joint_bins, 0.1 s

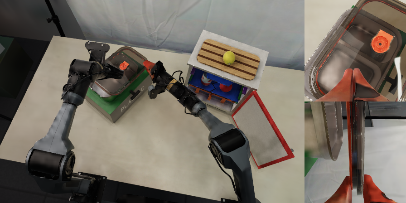R joints 42 134 -98 -36 -38 -59, 494 144 212, 56 83 -1, 1 0 100, 14. L joints -4 89 -84 2 56 -3, 407 283 271, 56 1 -83, 1 -100 -1, 0. Camera -19 33 970, 42 7 -90, 17 -99 0

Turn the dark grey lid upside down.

128 128 128 128 128 127 0 128 128 128 128 128 128 0
